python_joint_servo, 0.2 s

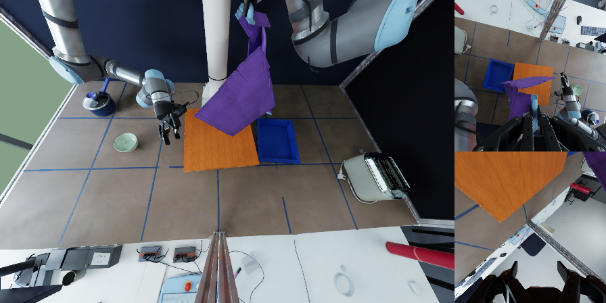R joints 31 -73 109 -41 56 -87, 581 -202 310, 90 26 -35, 7 71 70, 87. L joints -68 -181 -102 -14 -135 -46, 447 76 688, 2 -8 -100, 19 -98 8, 12. Camera 861 -1 815, -41 7 -91, 5 100 5
right.servo_j([0.545, -1.269, 1.904, -0.712, 0.976, -1.520])
right.gripper.move(0.087)
left.servo_j([-1.185, -3.161, -1.778, -0.250, -2.356, -0.806])
left.gripper.move(0.012)

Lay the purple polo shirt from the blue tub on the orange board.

right.servo_j([0.386, -1.199, 1.937, -0.587, 0.759, -1.758])
left.gripper.move(0.000)
